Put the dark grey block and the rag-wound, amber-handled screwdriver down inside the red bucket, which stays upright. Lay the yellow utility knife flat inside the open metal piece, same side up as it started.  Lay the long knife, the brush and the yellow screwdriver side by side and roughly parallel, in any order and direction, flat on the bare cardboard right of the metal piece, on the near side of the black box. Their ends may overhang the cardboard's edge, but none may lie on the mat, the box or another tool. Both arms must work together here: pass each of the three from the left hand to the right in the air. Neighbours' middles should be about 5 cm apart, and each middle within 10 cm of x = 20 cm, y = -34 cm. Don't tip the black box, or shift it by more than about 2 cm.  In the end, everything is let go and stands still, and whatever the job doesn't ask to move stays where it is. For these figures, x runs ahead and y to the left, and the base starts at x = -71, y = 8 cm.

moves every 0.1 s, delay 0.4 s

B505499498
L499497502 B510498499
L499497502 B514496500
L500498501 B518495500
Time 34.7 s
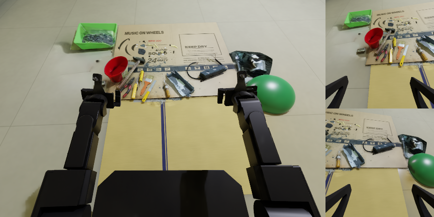C560 R580630354512554584599484496099e583607237 L439630353491552585599514502099e435607235

B519495500
B520495500
B520495500
B520494500
B520494500
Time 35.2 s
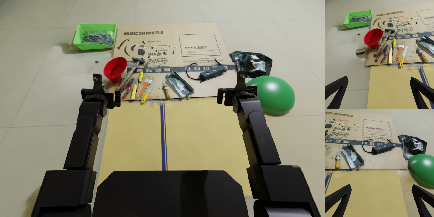C560 R576629351512554584599484497099e580605233 L436629349491552585599514502099e431605231

B520494500
B519494500
B519494500
B519495500
B519495500
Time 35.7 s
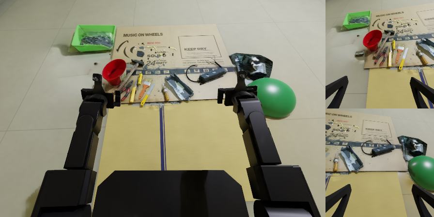C560 R574632352513554583599484495099e576608234 L434632352492552585599514501099e427608234

B520495500
B520494500
B520494500
B520494500
B520494500
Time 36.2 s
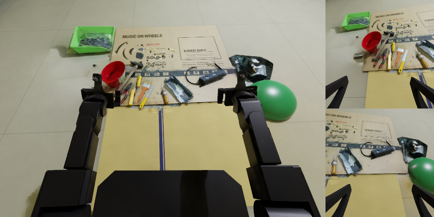C560 R577631346511554584599484497099e581608229 L436631344490552585599514503099e432608226

B520495500
B520495500
B520495500
B519494500
B519494500
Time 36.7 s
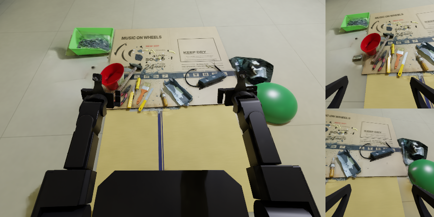C560 R576631350511554584599484498099e581607232 L436630347490552585599514503099e432607229

B519494500
B520494500
B520495500
B520495500
B520495500
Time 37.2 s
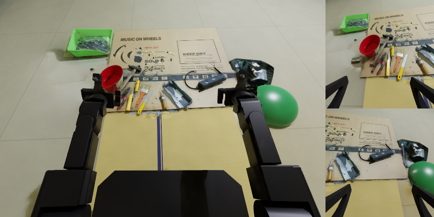C560 R576631351512554584599484497099e580607233 L435630349491552585599514502099e431607231

B520494500
B519494500
B519494500
B519494500
B519494500
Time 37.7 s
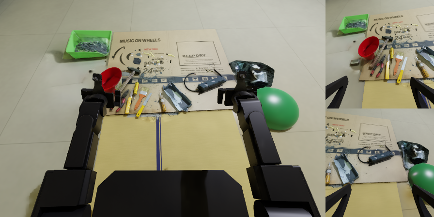C560 R577630352512554584599484496099e580606234 L436630350491552585599514502099e431606232

B520495500
B520495500
B520495500
B520494500
B520494500
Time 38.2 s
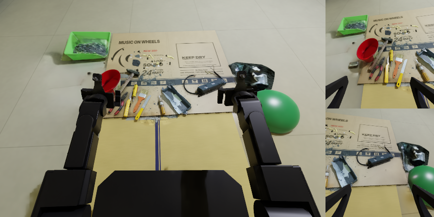C560 R575631351511554584599484498099e581607234 L435631348490552585599514503099e432607230

B519494500
B519494500
B519495500
B520495500
B520495500
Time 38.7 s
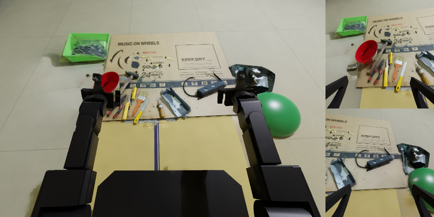C560 R576634351511554584599484497099e581610234 L436633348490552585599514503099e432610230

B520494500
B520494500
B520494500
B520494500
B520494500
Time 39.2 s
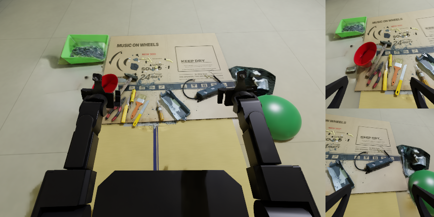C560 R579632353512554583599484496099e582609236 L439632352491552585599514502099e434609234

B519495500
B519495500
B519495500
B519494500
B520494500
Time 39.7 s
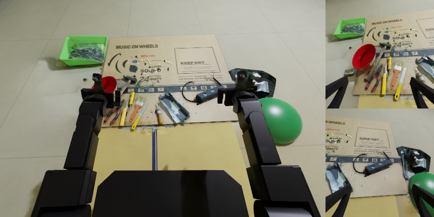C559 R579628351512554584599484497099e583604233 L438628349490552585599514503099e434604231

B520494500
B520494500
B520495500
B520495500
B520495500
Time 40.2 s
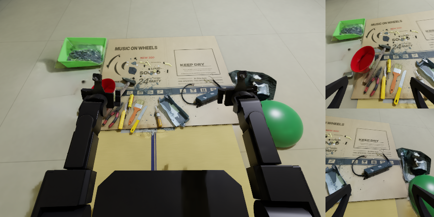C559 R577629350513554583599484495099e579605232 L437628351492552585599514500099e430605233

B520494500
B520494500
B520494500
B519494500
B519494500
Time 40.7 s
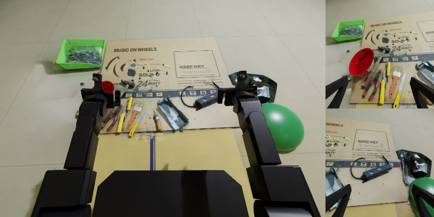C559 R578630352512554584599484496099e581607235 L437630351491552585599514502099e432607233

B519495500
B519495500
B520495500
B520494500
B520494500
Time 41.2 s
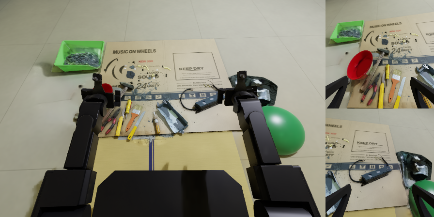C560 R576631350512554584599484497099e579607232 L435630348491552585599514502099e431607230

B520494500
B520494500
B520495500
B519495500
B519495500
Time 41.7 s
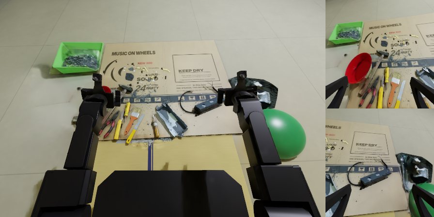C560 R574628351513554583599484496099e576605234 L433628351492552585599514501099e427605233

B519494500
B519494500
B520494500
B520494500
B520495500
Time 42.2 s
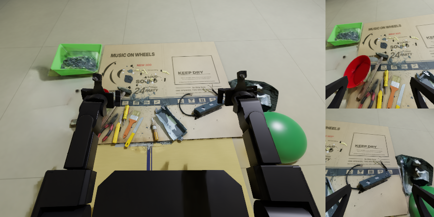C560 R576628349512554584599484496099e579604232 L435628348491552585599514502099e430605230

B520495500
B520495500
B520494500
B519494499
B519494500
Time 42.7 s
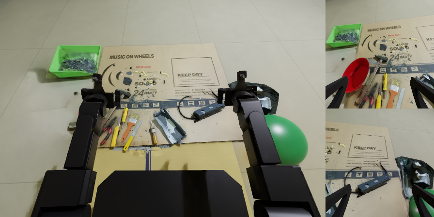C560 R579635351511554584599484497099e583611233 L439634348490552585599514503099e434611230

B519494500
B520494500
B520495500
B520495500
B520495500
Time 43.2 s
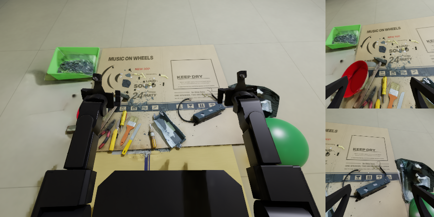C560 R577631351512554584599484497099e581607234 L437631349490552585599514502099e433607231

B520494500
B520494500
B519494500
B519494500
B519494500
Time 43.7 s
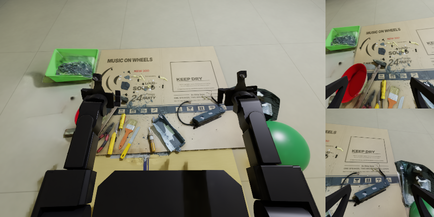C560 R576631350513554583599484495099e578607232 L436631350492552585599514501099e430607232

B520495500
B520495500
B520495500
B520494500
B515495500
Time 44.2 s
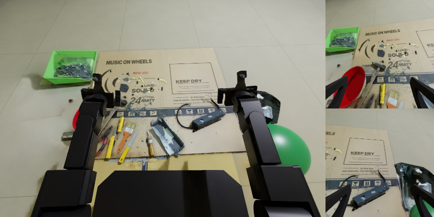C560 R578632354510554584599484498099e584608237 L438631350489552585599514504099e435608232

B510497500
B505498500
hold
hold
hold
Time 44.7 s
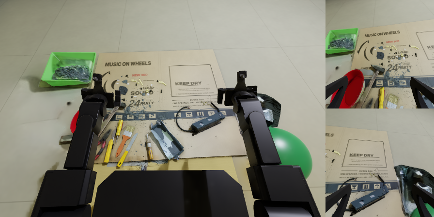C560 R577633350511554584599484498099e582610232 L437633346490552585599514503099e434610228

R500507500e500507500 L500507500e500507500
R500514500e500514500 L500514500e500514500
R500521500e500521500 L500521500e500521500
R500527500e500526500 L500527500e500526500
R500531500e500531500 L500531501e500530500
R500534500e500534500 L500535500e500534500
R500539499e500538500 L500540499e500538500
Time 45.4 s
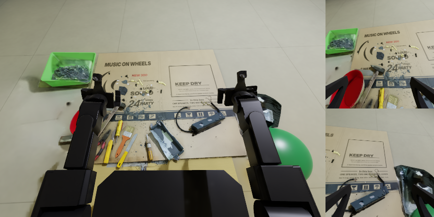C560 R577631348511554584599484498099e582607231 L437630345490552585599514503099e433607227

R501541499e501542500 L499544498e499542500
R501541499e501546500 L498546498e498546500
R500541499e501550500 L499546498e498550500
R498541499e501554500 L500546498e497554500
R497541499e502558500 L500546498e496557500
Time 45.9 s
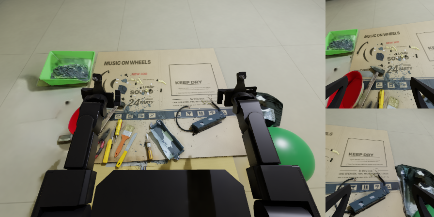C560 R578629347512553584599484497099e581604229 L437627346491550586599514502099e433604227

R498541499e504561500 L500546498e496561500
R498541499e505565500 L499546498e495565500
R499535499e506562500 L500539498e494562500
R498528499e506559499 L499532498e492558500
R498529500e506563499 L500533499e492562500
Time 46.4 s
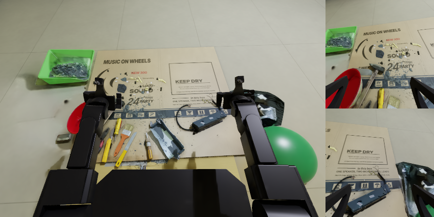C560 R580638353513553584599483496099e581607235 L438636353491551586599515502099e434607234

R498526500e506560499 L500529500e492559500
R498530500e506564499 L500534499e492563500
R497527500e507561500 L500530500e492560500
R497531500e507565499 L500535499e492564500
R497528500e507562499 L500531499e492561500
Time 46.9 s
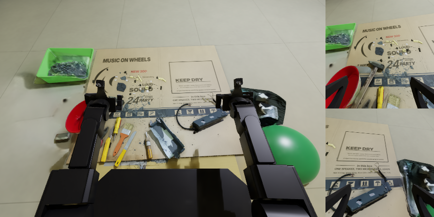C560 R574640351511554583599483497099e576607233 L432638348490552585599515503099e430607230

R497525500e507559499 L500529499e492558500
R497528500e507563499 L500532499e492562500
R497525501e507560499 L500529500e492559500
R497530500e507564499 L500534499e492563500
R497527500e507561499 L500530500e492560500
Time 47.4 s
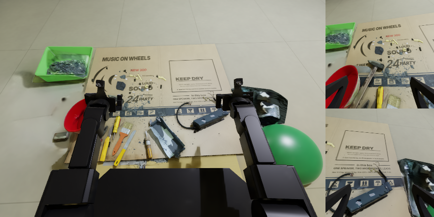C560 R579639350512554583599483497099e580606232 L437637348490551585599515503099e434606230

R497531500e507565499 L500534499e492564500
R497527500e507562499 L500531499e492561500
R497525499e507559499 L500528499e492558500
R497528500e507563499 L500532499e492562500
R497524501e507559500 L500529500e492559500
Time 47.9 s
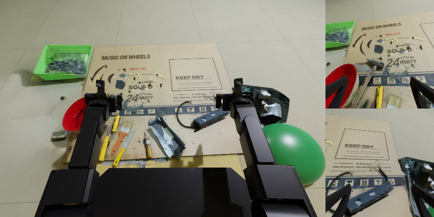C560 R577640350513554583599483496099e578607233 L435638349491551585599515502099e432607231

R497530500e507564500 L500534499e492563500
R497527501e507561500 L500530500e492560500
R497531500e507564500 L500534499e492564500
R497528500e507562499 L500531499e492561500
R497526499e507559499 L500529499e492558500
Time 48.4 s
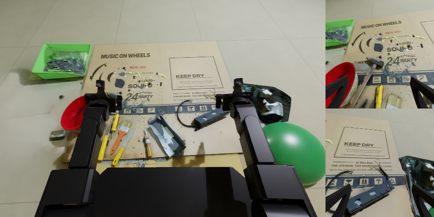C560 R583639353511554583599483498099e586607236 L441638350489552585599515504099e440607232

R497522500e507556499 L500526499e492556500
R497520501e507554500 L500524500e492554500
R498519501e507552500 L500522500e492552500
R499520501e507551500 L500521500e492550500
R499519501e507548500 L501520500e493548500
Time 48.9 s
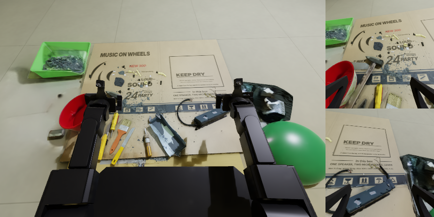C560 R576640353511554583599483498099e580608236 L434639349489552585599515504099e434608231

R500519501e506547500 L501521501e494546500
R498519501e506545500 L501521501e494545500
R499520501e506543500 L501521500e494543500
R499520501e505541500 L501521500e494541500
R499520500e505539500 L501520501e494539500
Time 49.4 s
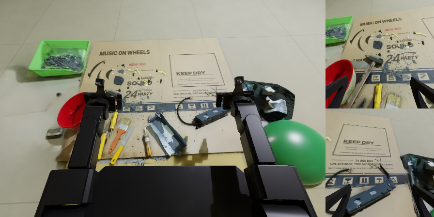C560 R578638349513554583599483496099e579608232 L436637348491552585599514502099e433608230

R499519500e505537500 L500521500e494537500
R499519501e505535500 L499521500e494535500
R500519501e505533501 L499521500e495533500
R501519501e505531500 L500521501e496531501
R502519501e505529500 L500520501e496529501
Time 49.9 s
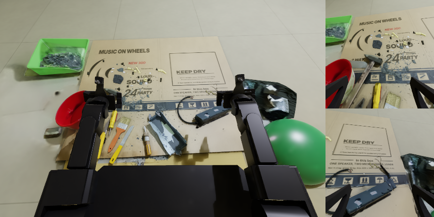C560 R576636350512554583599483497099e579608233 L436635348490552585599514503099e433608230

R502519501e505527500 L500520500e496527500
R502518500e504524500 L499519500e497524500
R502517500e504521500 L500519500e498522500
R502516500e503518500 L500518500e498519500
R502514501e503515501 L500516500e498516500
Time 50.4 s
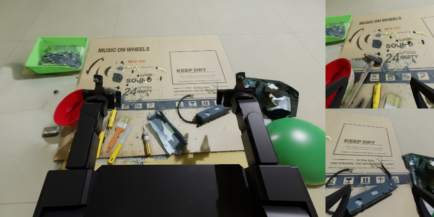C560 R576631350512554583599484496099e579606232 L436631348491553585599514503099e432606230

R502511501e503513501 L500512500e498513500
R502508500e503510500 L499509500e498510500
R502505500 L499506500
R502503500 L499505500
R502501500 L499504500
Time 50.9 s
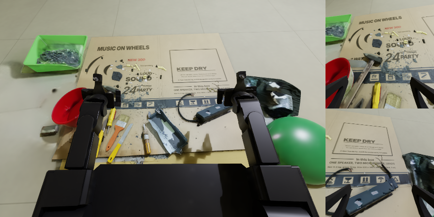C560 R573629350512554583599484496099e576604233 L434628349491552585599514502099e429604231

R502501500 L499504500
R502501500 L499504499
R502501500 L499504499
R502502500 L499503500
L499502500
L499503499
L499503499
L499502500
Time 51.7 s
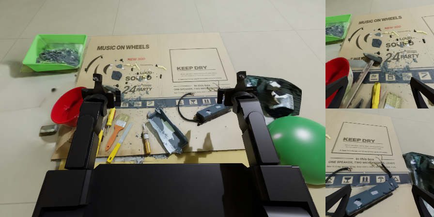C560 R574635353511554584599484497099e578611235 L434634350490552585599514504099e431611232

L500502500
L500502500
hold
Le486496502
Le472491506
Le465487508
Le466486511
L504500501e465483515
Le462480518
